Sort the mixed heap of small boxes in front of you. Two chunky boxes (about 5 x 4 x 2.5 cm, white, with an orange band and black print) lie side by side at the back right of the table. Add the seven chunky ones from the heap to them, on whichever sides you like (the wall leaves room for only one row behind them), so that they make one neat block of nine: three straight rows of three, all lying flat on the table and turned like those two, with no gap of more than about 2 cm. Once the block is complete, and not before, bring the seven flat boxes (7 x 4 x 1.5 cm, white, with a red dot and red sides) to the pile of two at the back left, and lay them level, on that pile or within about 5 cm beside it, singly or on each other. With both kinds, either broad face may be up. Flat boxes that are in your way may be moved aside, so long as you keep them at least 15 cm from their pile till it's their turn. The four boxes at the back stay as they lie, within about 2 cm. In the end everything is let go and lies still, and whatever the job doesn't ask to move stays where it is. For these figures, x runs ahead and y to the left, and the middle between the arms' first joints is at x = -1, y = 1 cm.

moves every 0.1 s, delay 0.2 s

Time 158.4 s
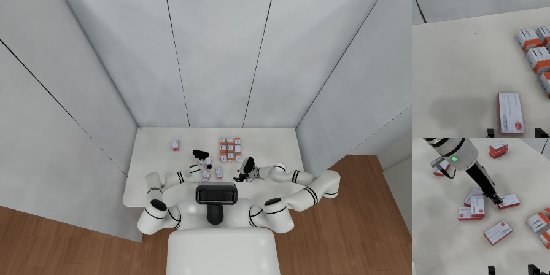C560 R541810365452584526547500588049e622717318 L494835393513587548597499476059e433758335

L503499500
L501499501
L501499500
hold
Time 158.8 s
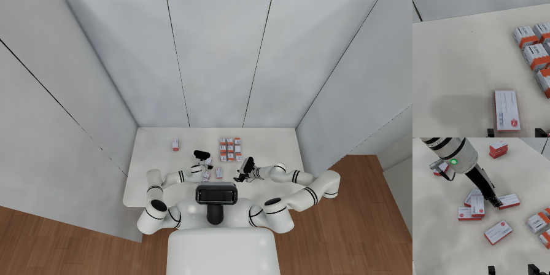C560 R541810365452584526547500588049e622717318 L495834393513587548597500474059e435755338

L503506512
L506513523
L508514524
L510514521
L507514515
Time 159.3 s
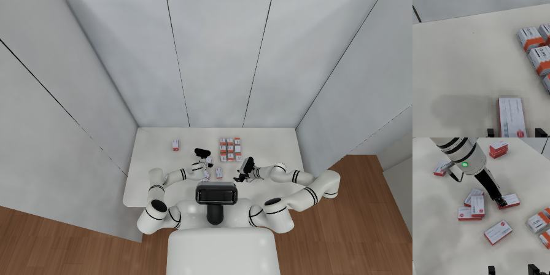C560 R541810365452584526547500588049e622717318 L496839400512587548597501474059e438755339

L506513511e510496505
L505510506e507495505
L504505504
L503502501500501499463
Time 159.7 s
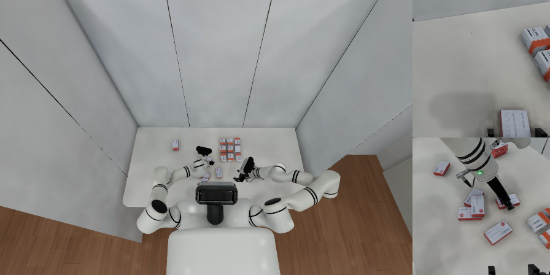C560 R541810365452584526547500588049e622717318 L498844405513587548597500474059e443754340

L502501500500500499463
L500500501500500499473
L500500500500500500489
L500500500500500500491
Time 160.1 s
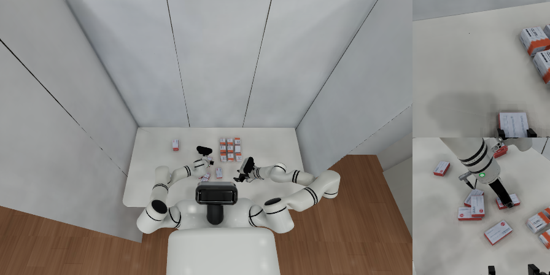C560 R541810365452584526547500588049e622717318 L499845405514587548596499474031e444754341

L500500500500500500491
L500500500500500500491
L500495500
L500490500
L499483501
L499479502
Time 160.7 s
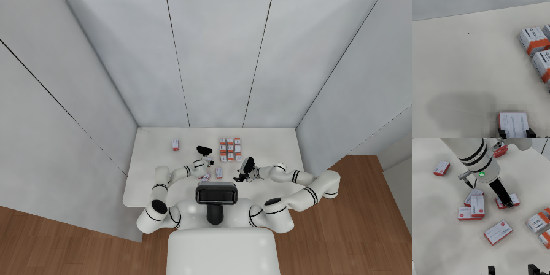C560 R541810365452584526547500588049e622717318 L499843405514587548596499473031e443753341

L499486502
L499495502
Le500496503
hold
